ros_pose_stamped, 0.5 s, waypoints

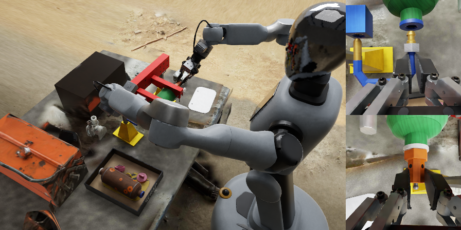R 537 -174 207, 32 48 -82, 94 -7 33, 20. L 562 123 209, -4 -46 -89, -100 8 1, 10. Camera 40 778 1189, 32 -58 -75, -87 -49 1
right_pose: {position: {x: 0.5371, y: -0.1741, z: 0.2065}, orientation: {x: -0.670, y: -0.678, z: -0.297, w: 0.055}}
right_gripper: {position: 0.0197}
left_pose: {position: {x: 0.5622, y: 0.1228, z: 0.2094}, orientation: {x: 0.659, y: -0.713, z: 0.160, w: 0.178}}
left_gripper: {position: 0.0097}

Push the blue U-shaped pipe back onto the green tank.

right_gripper: {position: 0.0000}
left_pose: {position: {x: 0.5596, y: 0.1067, z: 0.2083}, orientation: {x: 0.663, y: -0.710, z: 0.160, w: 0.177}}
left_gripper: {position: 0.0000}
